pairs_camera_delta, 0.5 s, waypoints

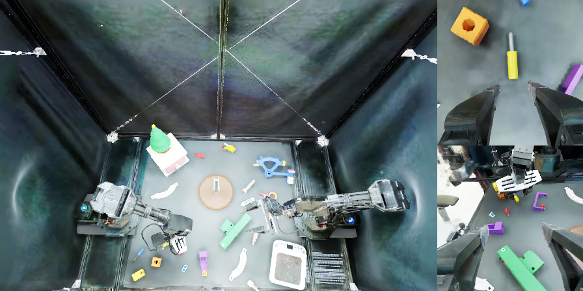R 105 299 979, -95 30 10, -20 -82 54, 63. L -221 435 1126, -47 56 68, -42 -82 39, 33. Camera 1256, 2 -44 -90

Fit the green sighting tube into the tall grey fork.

R: rotation rx=+0.0 ry=-0.1 rz=+0.1 | L: position x=-18 y=+23 z=+27 rotation rx=+0.5 ry=+0.4 rz=-0.2 grip=-1
